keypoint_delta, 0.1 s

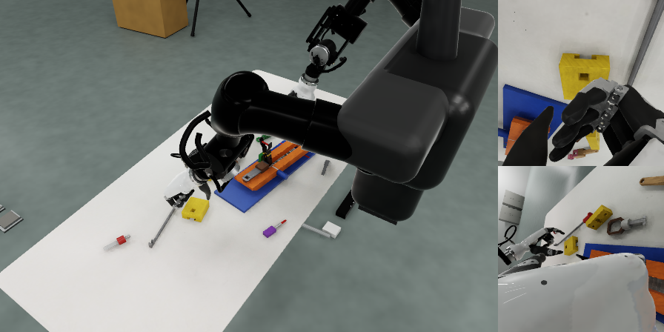R 72 675 988, -83 45 -33, 22 81 54, 88, tips -34 87 226, -23 191 197, -40 120 158, -60 125 150, -80 130 142. L -152 784 786, 23 86 45, -95 10 30, 70, tips 35 101 227, 27 186 204, 41 123 159, 61 128 151, 82 134 144. Camera 841, 0 65 76, 100 0 0

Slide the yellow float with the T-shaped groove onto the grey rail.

R500500500499495497501504503t500500500i500500500 L500505500494501502507499498t500500500i500500500
